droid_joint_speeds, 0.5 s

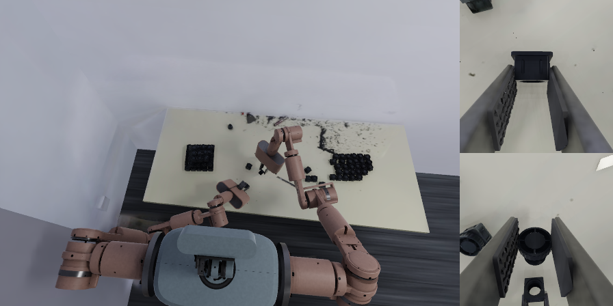R joints -45 95 74 -61 12 109 62, 490 -179 60, -8 5 -100, -70 -71 2, 26. L joints -93 -110 162 -88 23 76 -31, 391 -83 35, 47 -39 -79, -65 -76 -1, 24. Camera -10 -23 1293, 43 2 -90, 8 -100 1

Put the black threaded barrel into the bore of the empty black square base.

[-0.30, 0.20, -0.28, -0.35, -0.31, -0.01, 0.53, 0.75, -0.10, 0.18, -0.17, -0.08, -0.44, -0.21, 0.54, 0.77]
